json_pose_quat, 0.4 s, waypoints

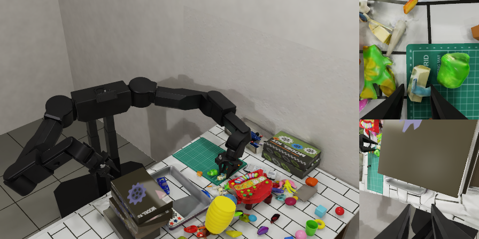R 515 -81 156, 22 64 -74, 28 -77 -58, 29. L 598 404 18, 10 -36 -93, -96 -28 0, 36. Base. Camera 1679 -366 1225, -74 37 -56, 45 89 0
{"right": {"position": [0.515, -0.081, 0.156], "rotation": [0.326, -0.927, -0.099, -0.154], "gripper": 0.029}, "left": {"position": [0.598, 0.404, 0.018], "rotation": [0.117, 0.786, -0.588, 0.153], "gripper": 0.036}, "base": [0.000, 0.000, 0.000]}

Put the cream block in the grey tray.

{"right": {"gripper": 0.030}, "left": {"position": [0.596, 0.401, 0.017], "rotation": [0.118, 0.783, -0.592, 0.152], "gripper": 0.017}}
